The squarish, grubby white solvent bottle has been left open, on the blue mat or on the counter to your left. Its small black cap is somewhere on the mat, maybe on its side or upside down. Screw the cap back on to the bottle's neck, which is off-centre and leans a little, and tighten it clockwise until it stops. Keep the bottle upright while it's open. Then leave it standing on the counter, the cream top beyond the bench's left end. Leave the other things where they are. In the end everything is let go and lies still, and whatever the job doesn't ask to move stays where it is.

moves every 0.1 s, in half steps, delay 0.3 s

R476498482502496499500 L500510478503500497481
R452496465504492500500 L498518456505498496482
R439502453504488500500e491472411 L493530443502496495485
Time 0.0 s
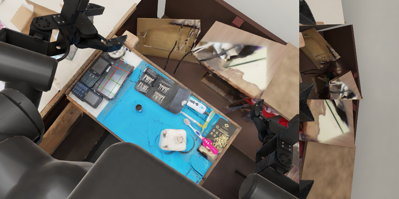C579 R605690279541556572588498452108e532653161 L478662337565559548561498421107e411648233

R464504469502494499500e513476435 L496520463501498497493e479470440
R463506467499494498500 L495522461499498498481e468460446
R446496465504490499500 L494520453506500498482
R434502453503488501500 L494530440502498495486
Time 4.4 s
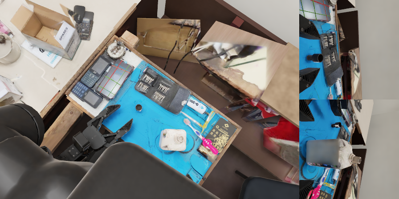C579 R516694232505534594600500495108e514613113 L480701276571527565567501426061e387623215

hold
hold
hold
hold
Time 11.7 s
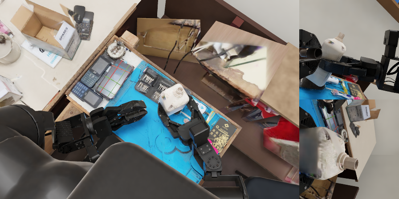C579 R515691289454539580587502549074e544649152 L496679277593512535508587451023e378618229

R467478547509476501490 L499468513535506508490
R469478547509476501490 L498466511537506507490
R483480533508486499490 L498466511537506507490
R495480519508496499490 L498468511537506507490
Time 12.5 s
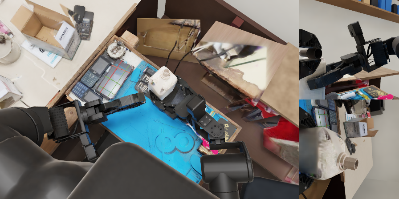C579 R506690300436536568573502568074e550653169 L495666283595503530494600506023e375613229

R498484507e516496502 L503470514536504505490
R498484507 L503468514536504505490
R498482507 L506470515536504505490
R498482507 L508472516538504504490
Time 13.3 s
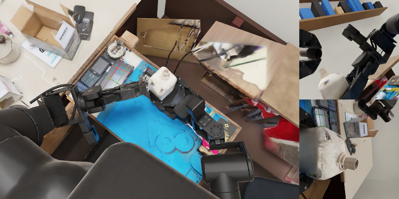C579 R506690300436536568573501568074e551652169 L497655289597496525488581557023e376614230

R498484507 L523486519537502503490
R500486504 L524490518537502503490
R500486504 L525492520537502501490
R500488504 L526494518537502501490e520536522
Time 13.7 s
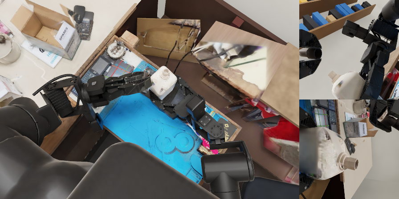C579 R506690300436535568573501568074e551652169 L501652293597493522487564575023e378619231

R500488504 L528498517539500502490
R500488504 L528500517537500503490
R500488504 L529500519537500501490
R500488504e511496502 L526500518534500500490
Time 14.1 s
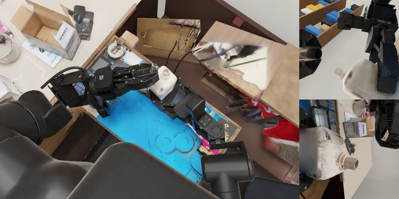C579 R506690300436535568573501568074e551652169 L506651296598489519487540591023e383627234

R500488504e511496502 L517500511522500500490
R499492503 L514500508513500499490
R499492503 L514500508511500500490
R499492503 L514500508509500501490
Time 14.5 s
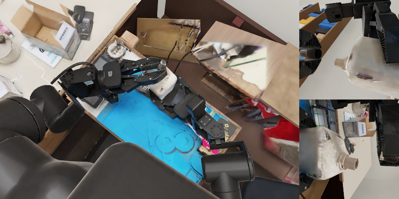C579 R506689300436535569573501568074e552652169 L511652300598486516486519597023e388633236

R500492504 L511498506508500499490
R500492504 L510500505506500500490
R501494502 L510502505507500502490
R499494503 L509502505507500502490
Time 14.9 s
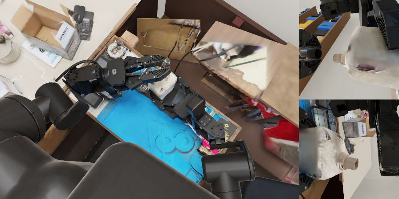C579 R506689300436535569573500568074e552652169 L513651301597484516486512598023e390636238

R499494503 L509500505506500500490
R499494503 L505500502
R499494503
R499496503
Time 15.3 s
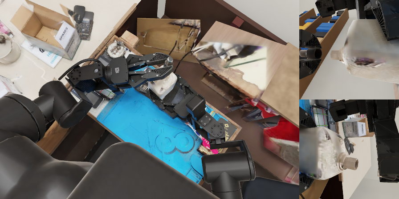C579 R506689300436535569573500568074e553652170 L515652303597484515486508599023e392638239

R500496500
hold
hold
hold
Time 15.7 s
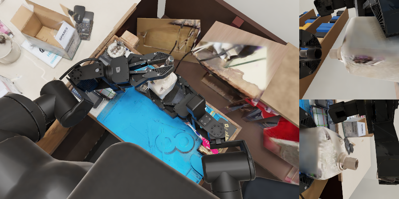C579 R506688301436534569573500568074e553652170 L515652303597484515486507599023e392638239

hold
L499516496501500502490
L495530493501500504490
L496524495
L497520497
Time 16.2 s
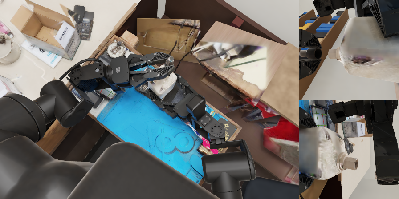C579 R506688300436534569573500568074e553652170 L515653302598484515486507599023e393638239

L499522496
L499522498
L498516501
L498514501
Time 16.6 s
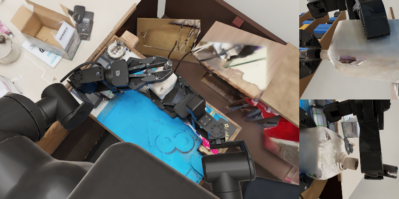C579 R506688300436534569573500568074e553652169 L514658301598485515486506599023e394639238

L499514498
L499512498
L499512498
L501512497
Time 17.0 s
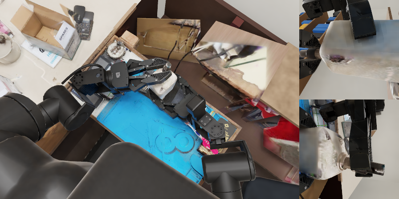C579 R506688300436534569573500568074e553652169 L514661301598485515486506599023e395640238

L501508497
L499504498
hold
hold
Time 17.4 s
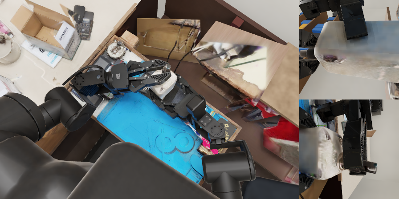C579 R506688300436534569573500568074e553652169 L514663301598485515485506599023e396641237

hold
L502502499501502502528
L502502499501502502528
L500500500500500500524
L500498500500500500510
hold
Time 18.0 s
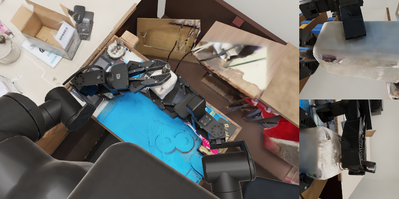C579 R506688300436534569573500568074e553652169 L514663301598486514486506599040e396641238

hold
hold
hold
L473498498493500505507
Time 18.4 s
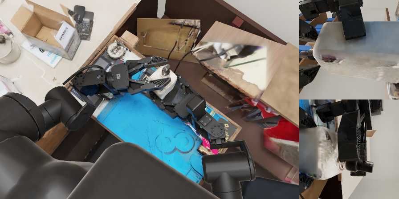C579 R506688300436534569573500568074e553652169 L514663301598486514486506599049e394639238

L447496495488500509507
L455498496481502518505
L477500496475502525500
L488490496475502523500
L490490495473502524500
L490488497473500525500e457442543
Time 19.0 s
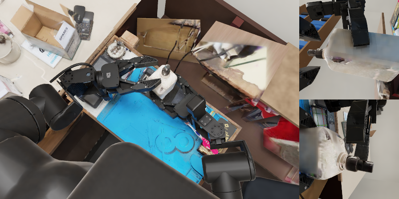C579 R506688300436534569573500568074e553652169 L506663300599502515485521597055e384629240

L493486498475500525500
L495486498477500524500
L496486500477498524500
L498484501477496524500
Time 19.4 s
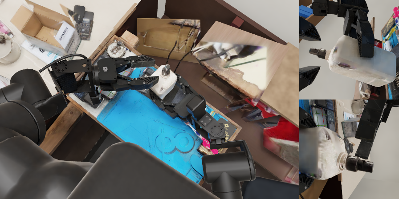C579 R506688300436534569573500568074e553652169 L505662300597520513480536591055e376620247

L501484502477494524500
L501482504477492524500
L502482506479492523500
L502482506480492525500
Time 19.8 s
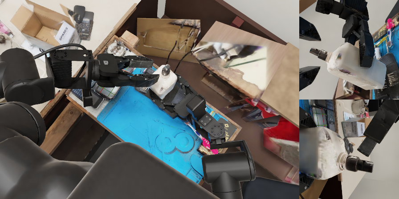C579 R506688300436534569573500568074e553652169 L504660299591540510469549582055e374613256

L503484507480492525500e509466584
L506482509482490524500
L504486509482488524500
L507488506482488524500
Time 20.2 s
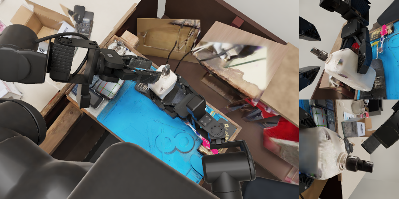C579 R506688300436534569573500568074e553652169 L504658299581558507454556569055e375608270

L507490506482486526500
L506490504484484526500
L508492503484484526500
L509494501482484526500
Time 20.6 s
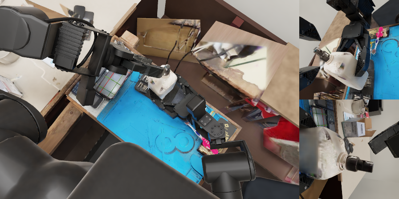C579 R506688300436534569573500568074e553652169 L505655300566575505434554553055e381595290

L507494506485484527500
L507496506488484529500
L509494507489482528500
L509496505489482528500
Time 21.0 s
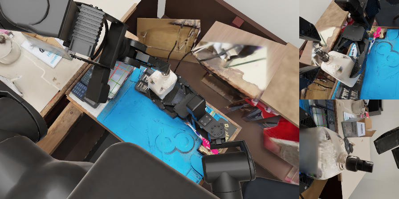C579 R506688300436534569573500568074e553652169 L506654300552586501421548538055e391579303

L511496506489482528500
L514496508491480527500
L513496506491480527500
L512498504494480528500
